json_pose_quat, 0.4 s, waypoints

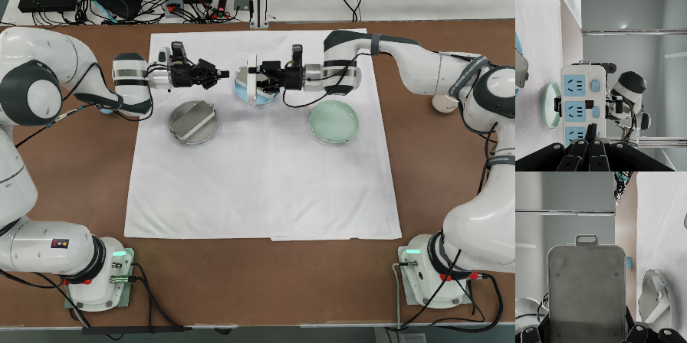R 569 43 184, 7 100 -3, 2 -3 -100, 71. L 567 124 205, 2 -100 0, 0 0 100, 1. Camera -95 18 1033, 36 1 -93, -1 -100 -1
{"right": {"position": [0.569, 0.043, 0.184], "rotation": [0.695, -0.718, 0.020, -0.031], "gripper": 0.071}, "left": {"position": [0.567, 0.124, 0.205], "rotation": [0.705, 0.709, 0.006, 0.006], "gripper": 0.001}}

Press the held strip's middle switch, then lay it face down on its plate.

{"right": {"position": [0.569, 0.043, 0.185], "rotation": [0.697, -0.716, 0.022, -0.029], "gripper": 0.030}, "left": {"position": [0.569, 0.105, 0.206], "rotation": [0.714, 0.700, -0.016, -0.015], "gripper": 0.000}}
